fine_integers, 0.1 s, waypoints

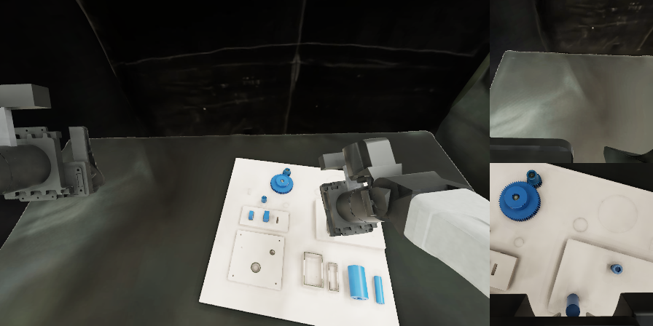R 277 -236 56, 41 2 -91, 5 -100 0, 29. L 334 249 215, 73 1 -69, -1 -100 -2, 74. Camera 86 -31 546, 63 -3 -78, -7 -100 -2
27735,-23563,5562,-30630,-827,-6637,2931,33388,24893,21480,-28714,255,-12388,7386

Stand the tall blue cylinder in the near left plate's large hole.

28946,-23448,3962,-30511,-806,-6889,2921,33373,24897,21425,-28724,280,-12355,7386
